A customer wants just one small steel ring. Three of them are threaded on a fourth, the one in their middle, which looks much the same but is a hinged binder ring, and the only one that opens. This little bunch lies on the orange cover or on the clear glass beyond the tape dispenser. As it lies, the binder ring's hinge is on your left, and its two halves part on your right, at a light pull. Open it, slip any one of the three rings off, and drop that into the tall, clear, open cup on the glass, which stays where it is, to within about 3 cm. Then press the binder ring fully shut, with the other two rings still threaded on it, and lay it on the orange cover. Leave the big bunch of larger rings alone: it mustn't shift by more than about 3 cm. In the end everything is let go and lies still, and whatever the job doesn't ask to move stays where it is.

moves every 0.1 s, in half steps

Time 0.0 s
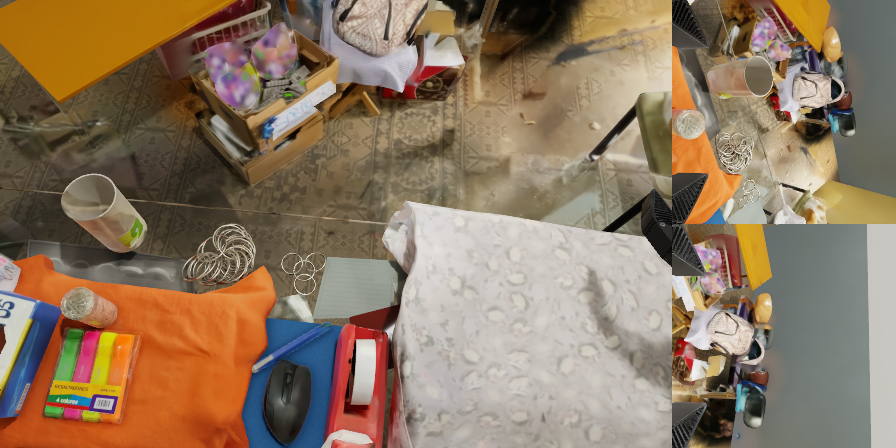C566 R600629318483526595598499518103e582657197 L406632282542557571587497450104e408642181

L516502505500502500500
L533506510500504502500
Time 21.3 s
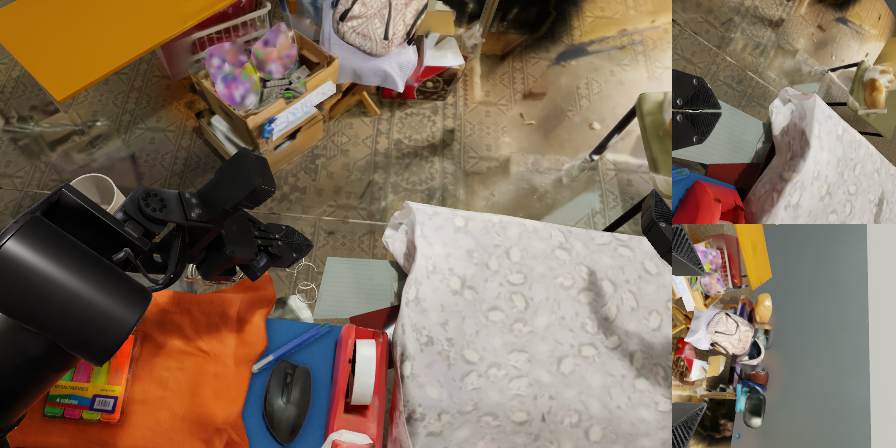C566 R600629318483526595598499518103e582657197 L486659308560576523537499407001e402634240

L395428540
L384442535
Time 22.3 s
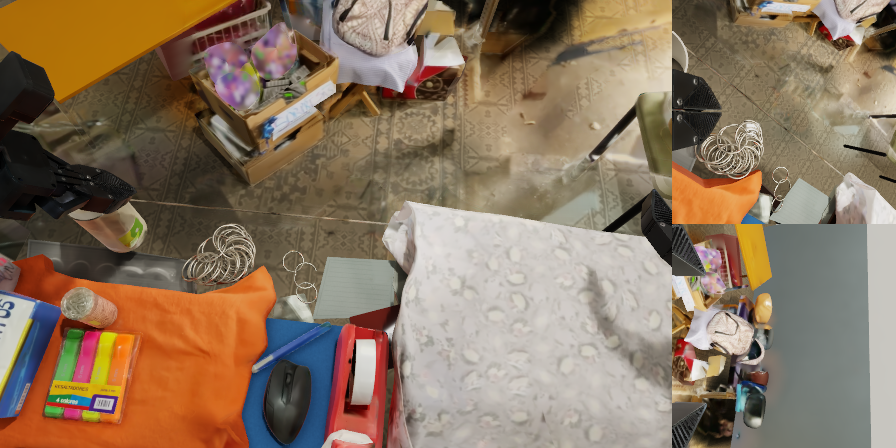C566 R600629318483526595598499518103e582657197 L431646320545585527552500415001e380608229

L411528513491484513499
L439526508493488510499
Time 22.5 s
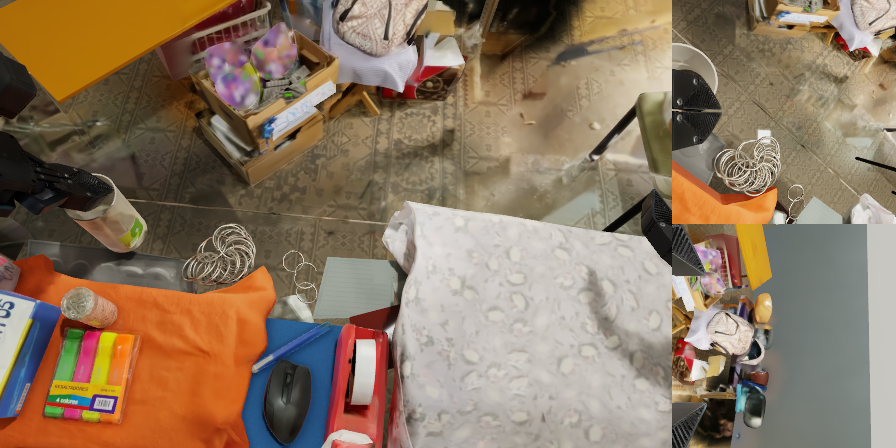C566 R600629318483526595598499518103e582657197 L421649322538588527558500418001e379605228

L458522505494492508499
L480514503496496504499
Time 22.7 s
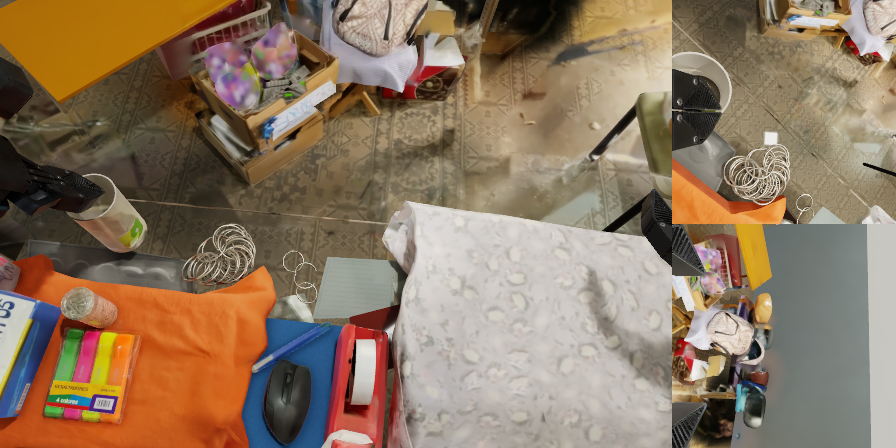C566 R600629318483526595598499518103e582657197 L418651322536589526559500419001e379604228

L490502501
L496500502
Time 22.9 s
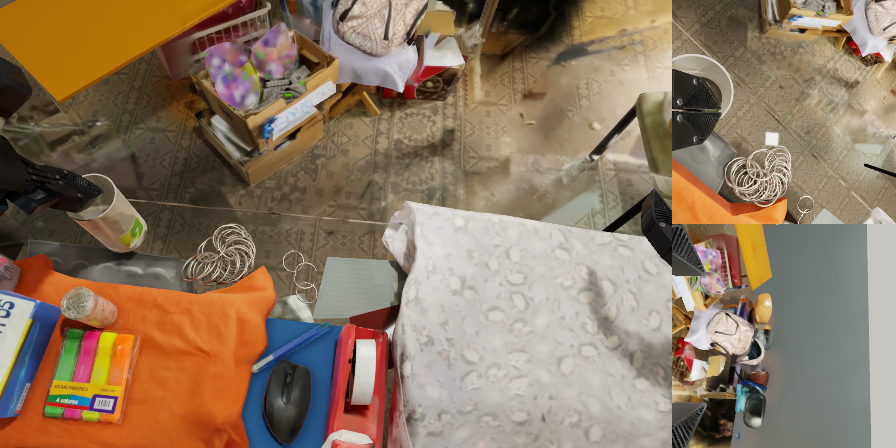C566 R600629318483526595598499518103e582657197 L417651322536590526560500420001e379604229

hold
hold
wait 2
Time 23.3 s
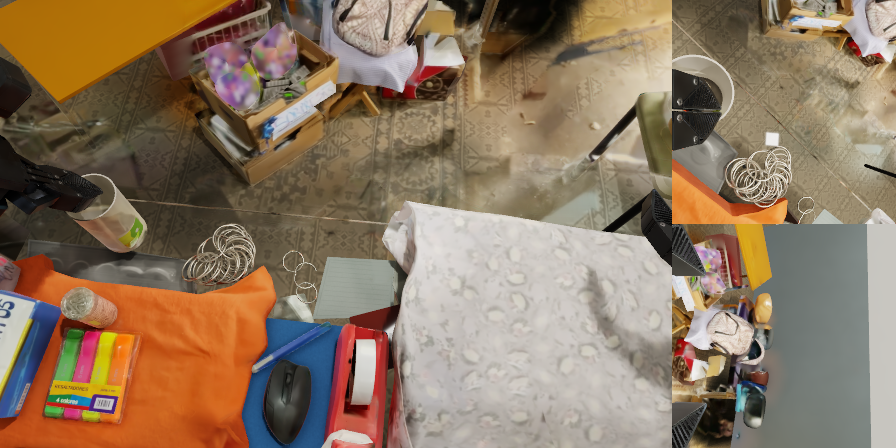C566 R600629318483526595598499518103e582657197 L417651322536590526560499420001e379604229

L498500500500500502540
L498500500500500502540
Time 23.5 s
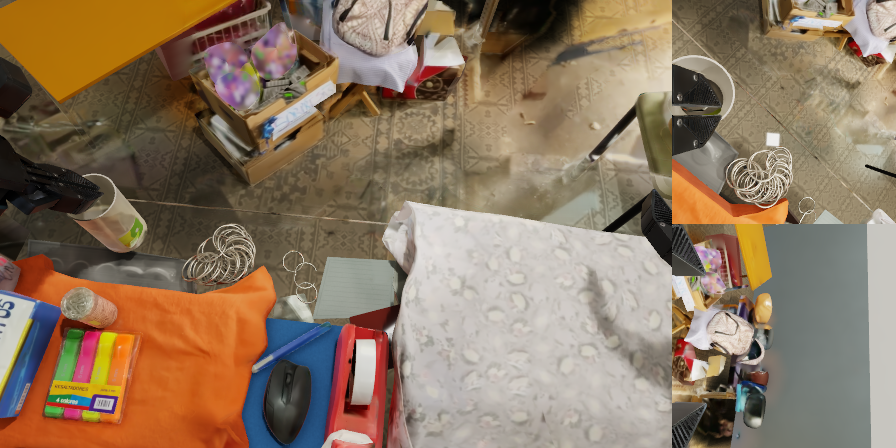C566 R600629318483526595598499518103e582657197 L417651322535590526560500420017e379604229

L500500500500500500540
L500500500500500500540
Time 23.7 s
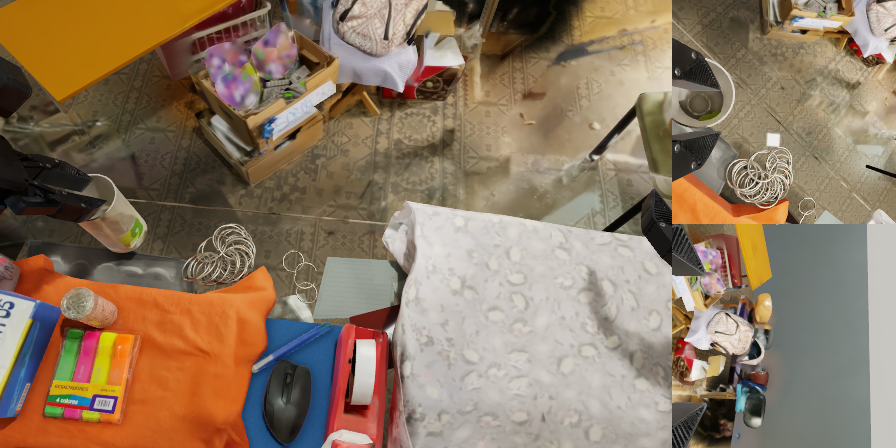C566 R600629318483526595598499518103e582657197 L417651322535590526560500420044e379604229

L500500500500500500533
L500500500500500500523
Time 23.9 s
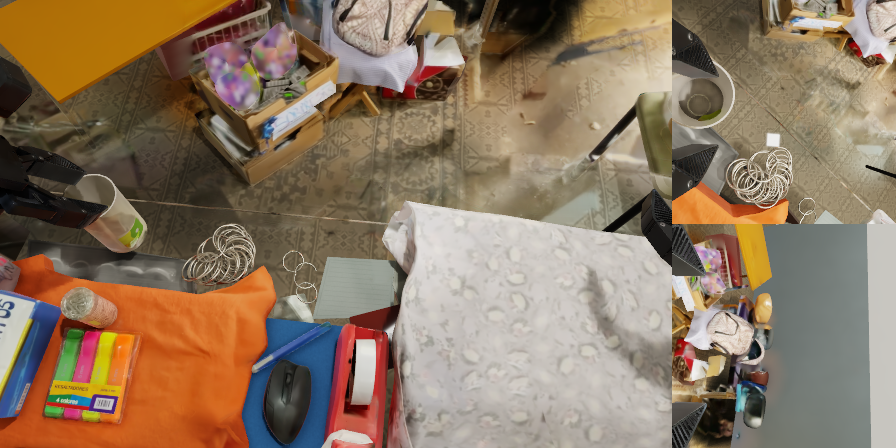C566 R600629318483526595598499518103e582657197 L417651322535590526560500420066e379604229

L500500500500500500510
hold
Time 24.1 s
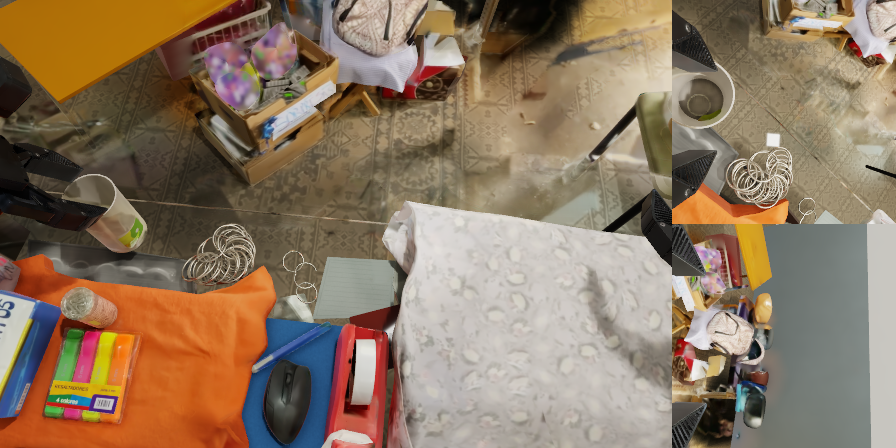C566 R600629318483526595598499518103e582657197 L417651322535590526560500420072e379604229

hold
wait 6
L518496495502502498500
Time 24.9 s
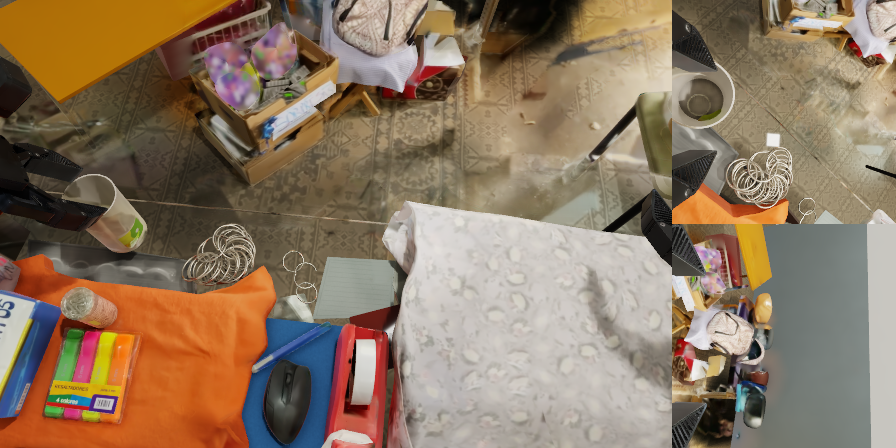C566 R600629318483526595598499518103e582657197 L417651322535590526560500420072e379604229

L537492492502506496500
L573490484505512490500
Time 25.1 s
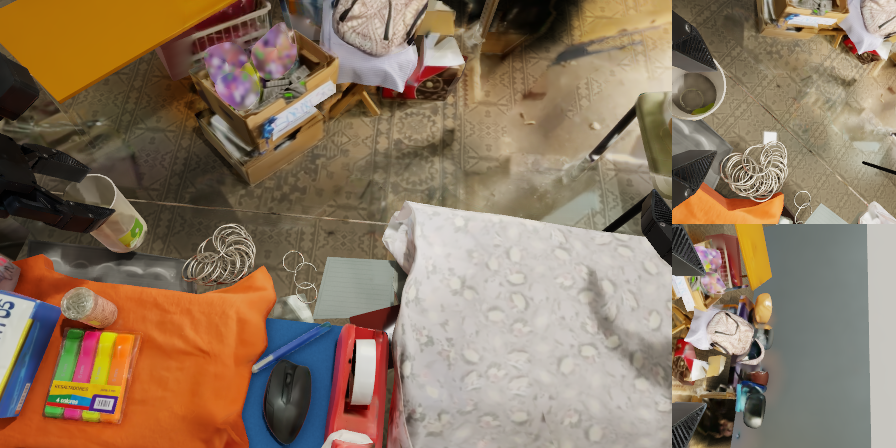C566 R600629318483526595598499518103e582657197 L422650321538589526558500418072e379605229

L597488480507514486500
L618494475509516485500
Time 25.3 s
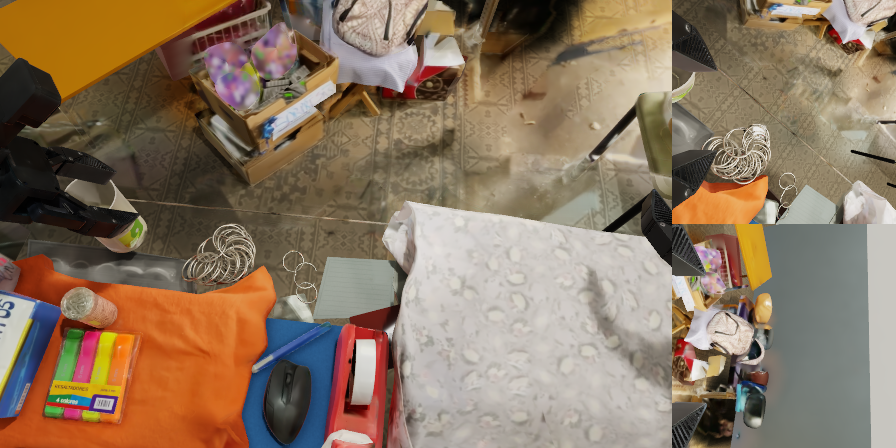C566 R600629318483526595598499518103e582657197 L432649319543586527553500415072e381609229

L624500473509518485500
L628508472509520485500
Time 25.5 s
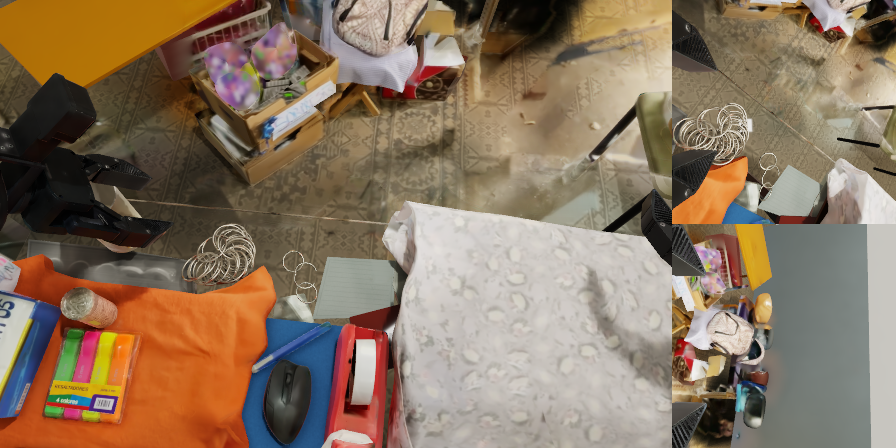C566 R600629318483526595598499518103e582657197 L444650317549583527548500412072e383614230

L626514472509518485500
L624528471505512488500
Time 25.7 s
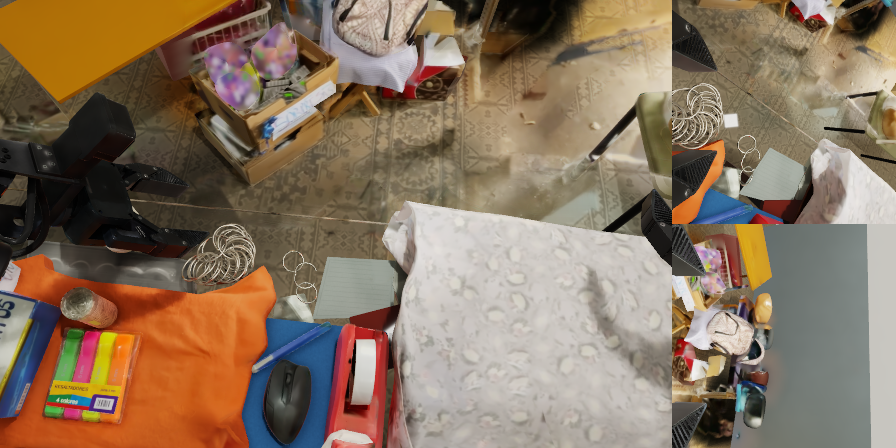C566 R600629318483526595598499518103e582657197 L453651315553580527544501410072e386619231

L622538471502508492500
L618550475502506494500
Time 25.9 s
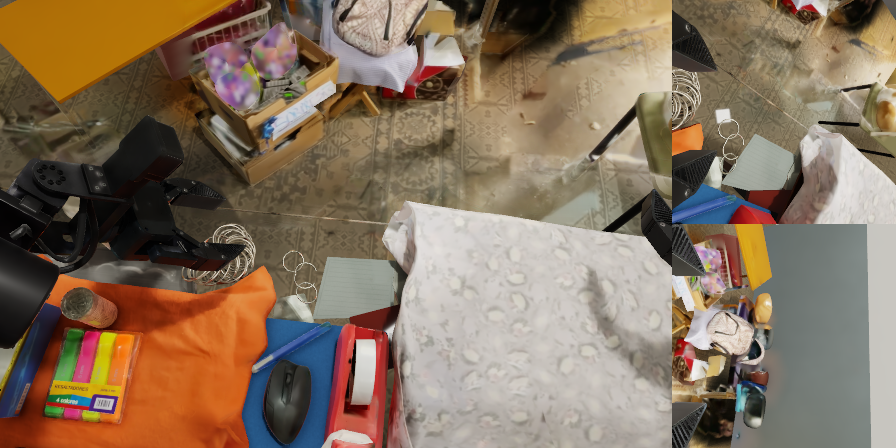C566 R600629318483526595598499518103e582657197 L467656312555579527542501409072e392627233

L612560477500504496500
L598578476
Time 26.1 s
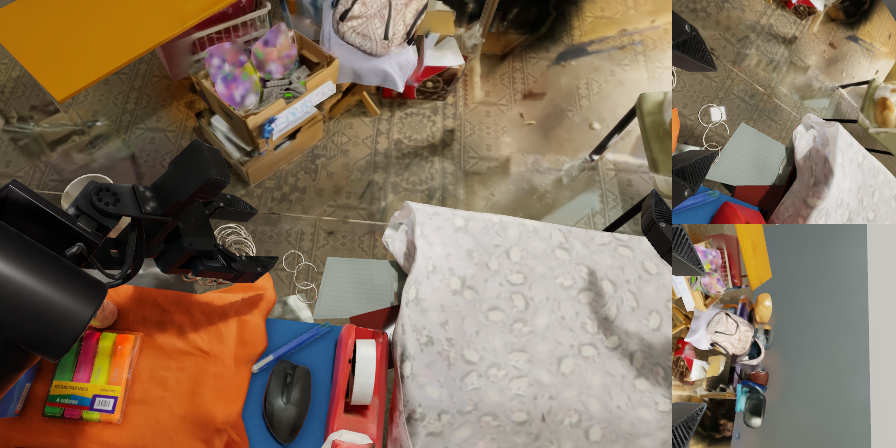C566 R600629318483526595598499518103e582657197 L477663310556578527542501409072e397632235

L587588479
L561590482
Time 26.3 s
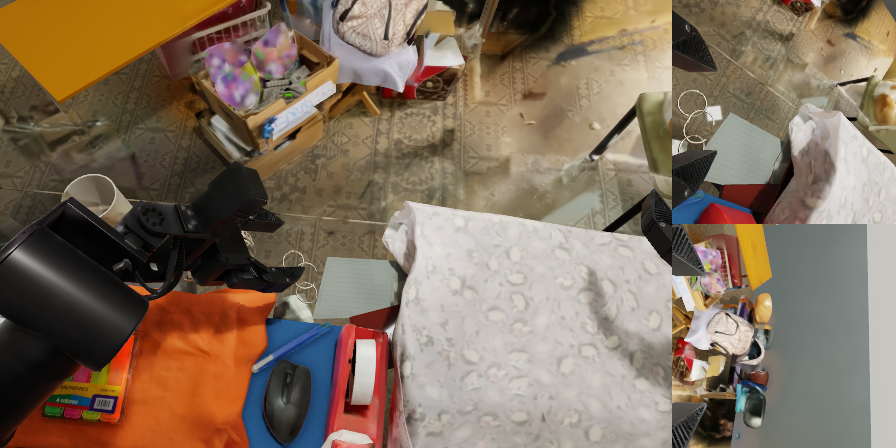C566 R600629318483526595598499518103e582657197 L483669310556578527542502409072e401636235

L541586480
L521564487
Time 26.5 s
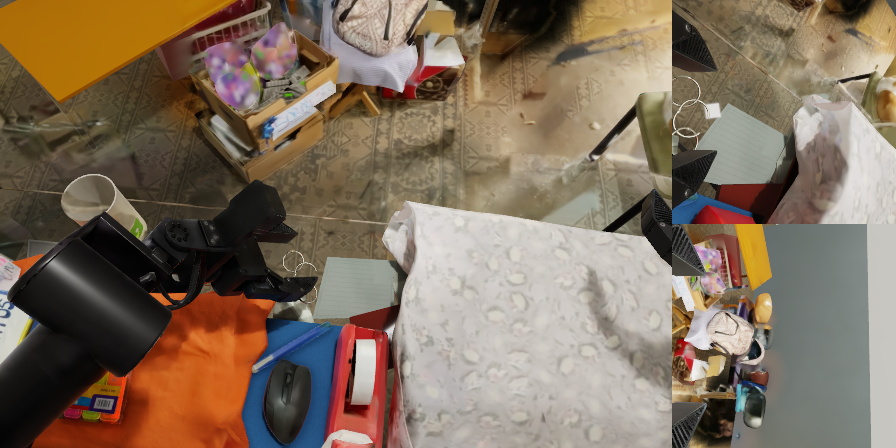C566 R600629318483526595598499518103e582657197 L488679308557578526541501409072e403640232

L513548489
L506524496
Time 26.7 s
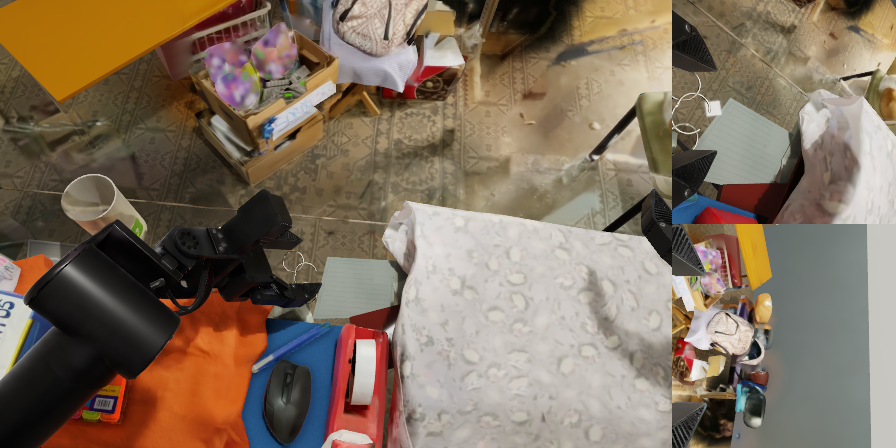C566 R600629318483526595598499518103e582657197 L489682308557578526541500409072e404641231

L502512496
hold
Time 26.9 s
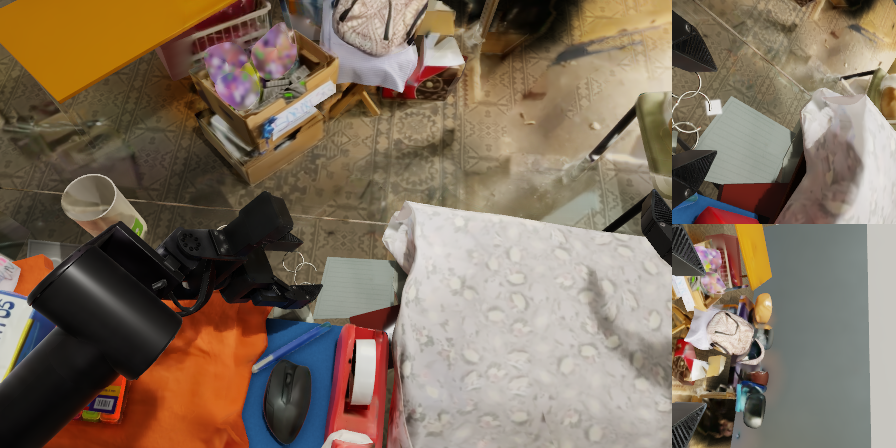C566 R600629318483526595598499518103e582657197 L489683308557578526541500409072e404641231

hold
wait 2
L498512498500504502488
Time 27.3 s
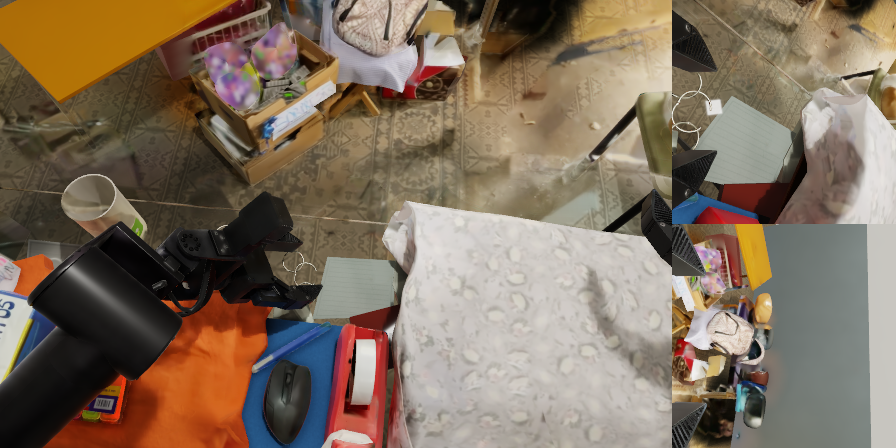C566 R600629318483526595598499518103e582657197 L489684308557578525541500409071e404641230

L494524496498506502488
L492530496498504504484
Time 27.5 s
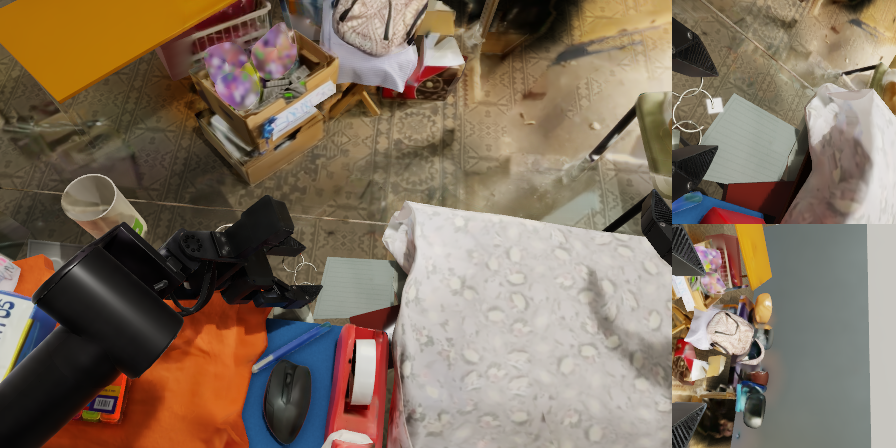C566 R600629318483526595598499518103e582657197 L489685307557578524539500408064e403640230

L492530498500502504490
L498520496500502502494
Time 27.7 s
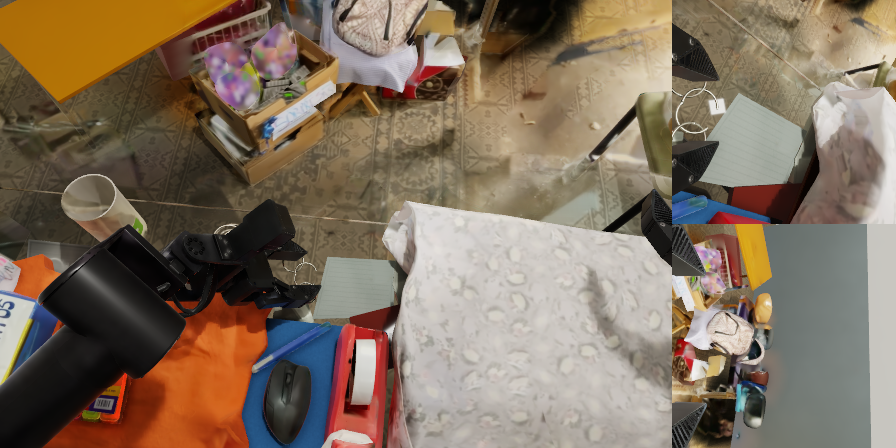C566 R600629318483526595598499518103e582657197 L489688307557579524538501408056e403640230

L496514498
L498506500
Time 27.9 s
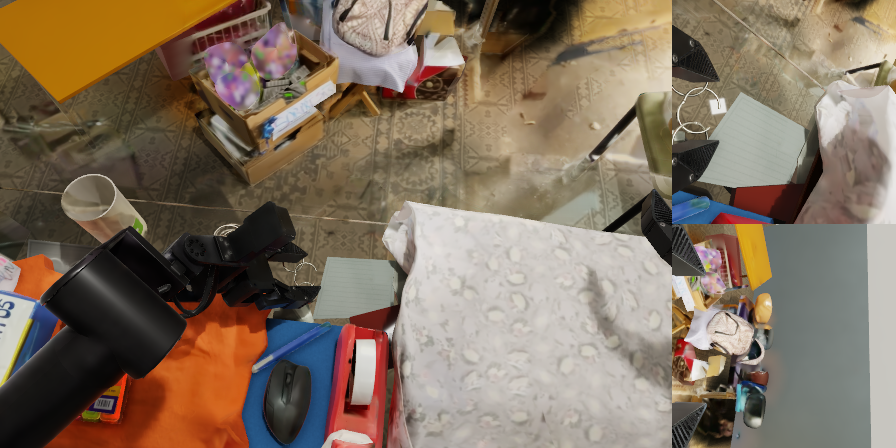C566 R600629318483526595598499518103e582657197 L489689307556579524538501407054e403640230

L498504500
L496502498498500500488
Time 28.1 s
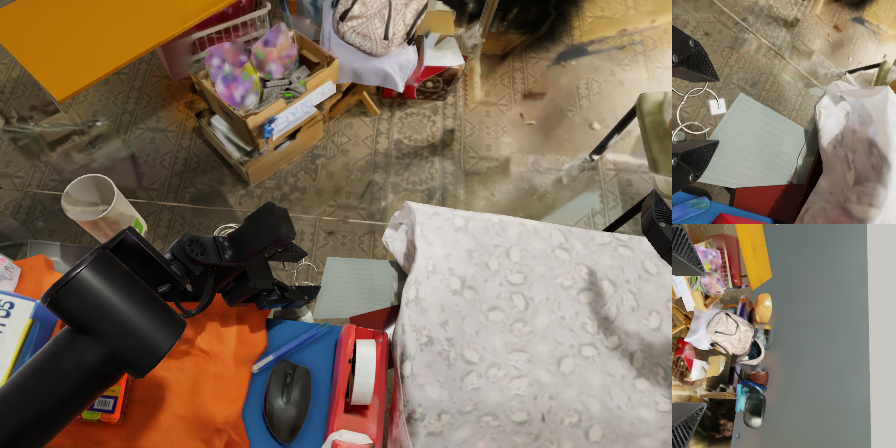C566 R600629318483526595598499518103e582657197 L489689307556579524538501407053e403640230

L496500498498500500488
L494500496498500500483
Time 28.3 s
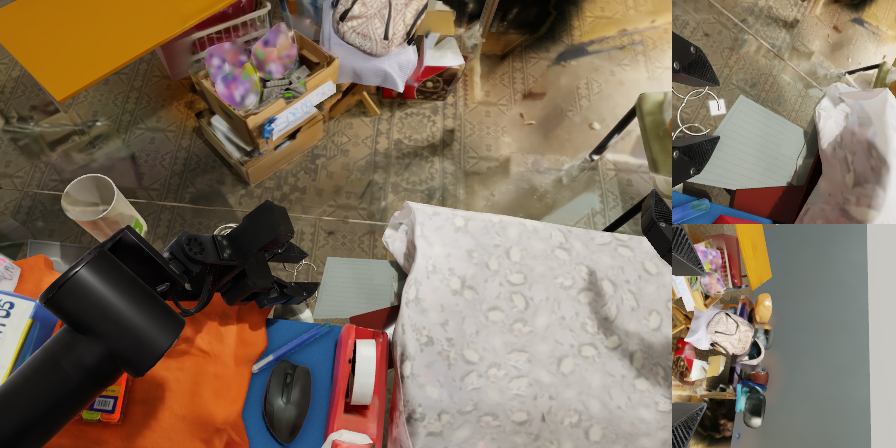C566 R600629318483526595598499518103e582657197 L488689308556579524538501407046e403640230

L496502494498500500488
L498502494498500500484
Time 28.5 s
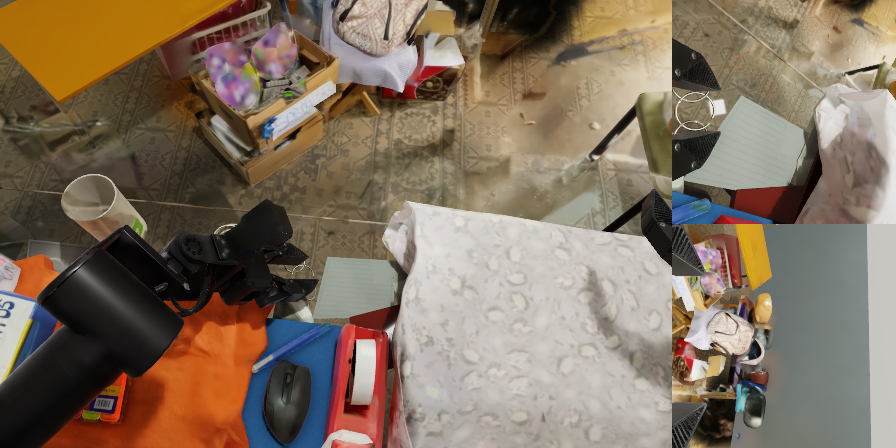C566 R600629318483526595598499518103e582657197 L488689308557579524538501408036e402640230

L498504494498500500488
L498504494498500500492
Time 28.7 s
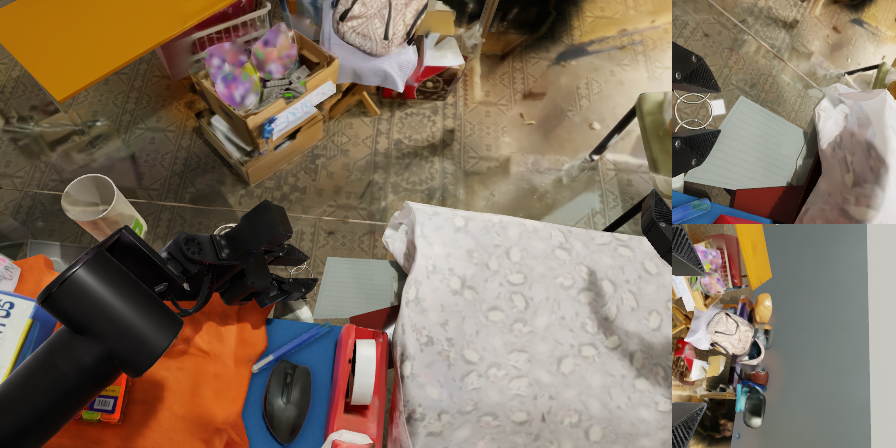C566 R600629318483526595598499518103e582657197 L488689308557579524538501408034e402640229

L498504494498500502493
L498504494498500502493
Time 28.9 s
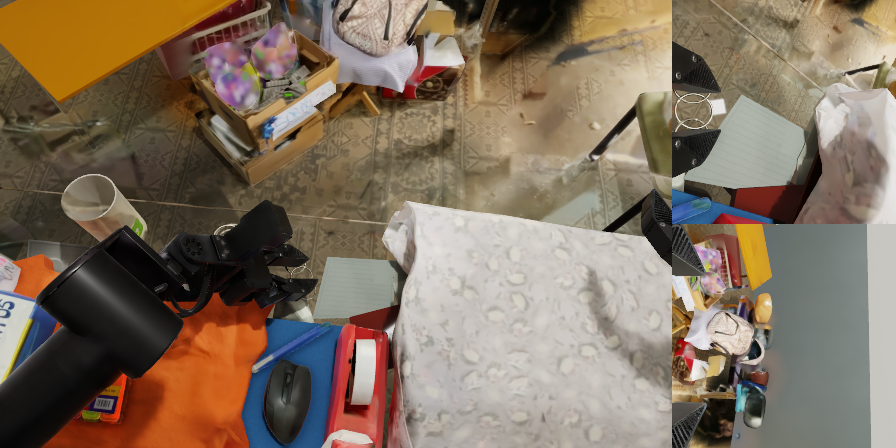C566 R600629318483526595598499518103e582657197 L488689307557579524538501408034e402640229

L500504496
L500504496
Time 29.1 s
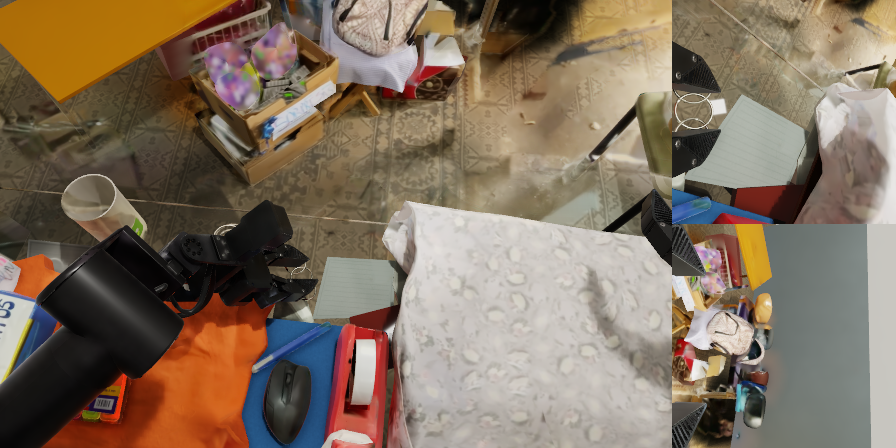C566 R600629318483526595598499518103e582657197 L488689307556579524538501408034e402640230

L500504496
L500504496
L500504498
L500504498
L500504496
L500504496
L500504498
L500504498
L500504496
L498504496
L498504498
L500480498
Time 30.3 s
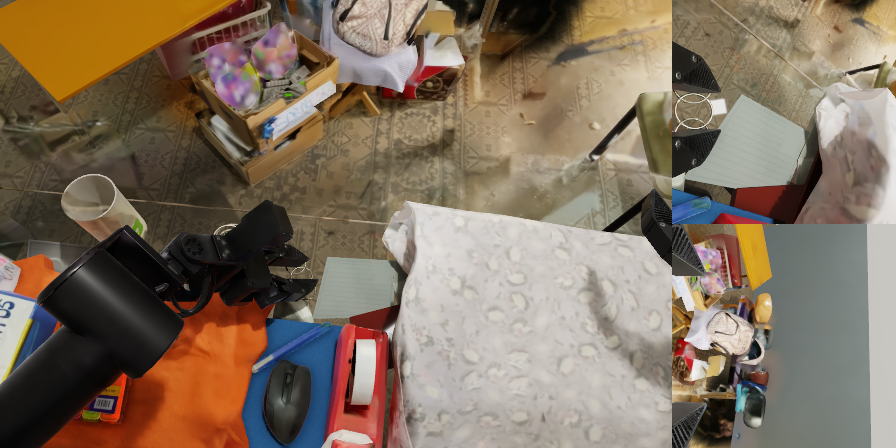C566 R600629318483526595598499518103e582657197 L488688307556580523538500408034e402640230

L500458498
L502438504
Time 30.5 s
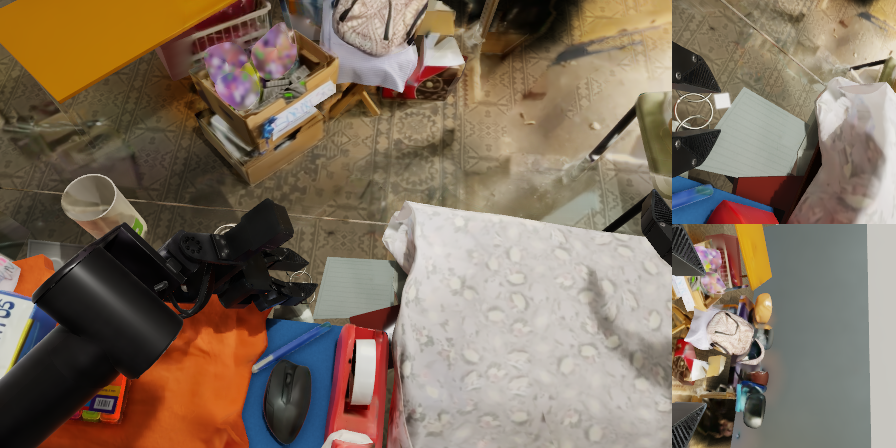C566 R600629318483526595598499518103e582657197 L488687305556580521538498408034e402640231

L499428514506500498490
L501452514506500498490
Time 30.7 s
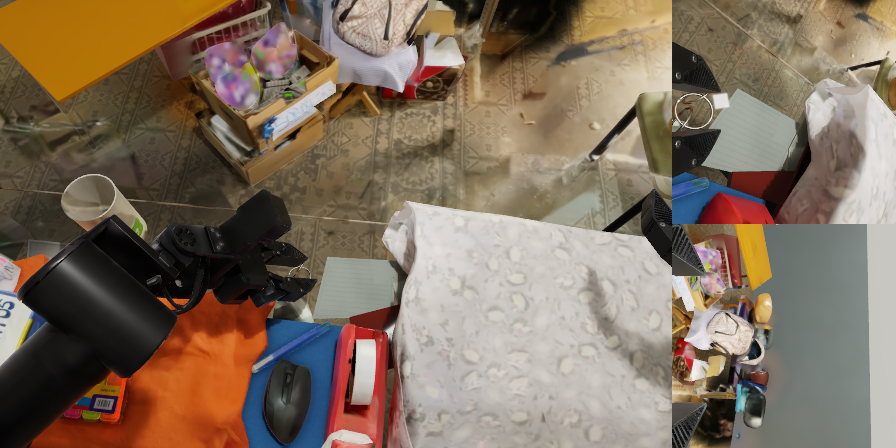C566 R600629318483526595598499518103e582657197 L488680305556580522538498407034e402639233

L501476514
L499490510
